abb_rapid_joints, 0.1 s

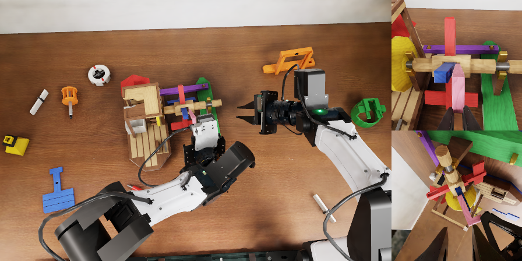R joints 4 92 58 -20 -47 100, 364 -101 170, 33 76 -56, -89 4 -46, 18. L joints -56 103 53 -2 -58 -42, 338 15 127, 88 21 -43, 20 -98 -7, 8. Camera 19 32 914, 37 -2 -93, -4 -100 0
T_ROB_R: MoveAbsJ [4.1,91.5,57.6,-20.5,-46.9,100.2], vmax, fine, tool0;
T_ROB_R: g_MoveTo 18.4;
T_ROB_L: MoveAbsJ [-55.7,102.8,52.9,-1.9,-58.2,-42.1], vmax, fine, tool0;
T_ROB_L: g_MoveTo 7.5;

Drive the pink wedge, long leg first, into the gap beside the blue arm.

T_ROB_R: g_MoveTo 19.1;
T_ROB_L: MoveAbsJ [-54.8,103.6,52.4,-0.1,-57.1,-40.6], vmax, fine, tool0;
T_ROB_L: g_MoveTo 0.0;
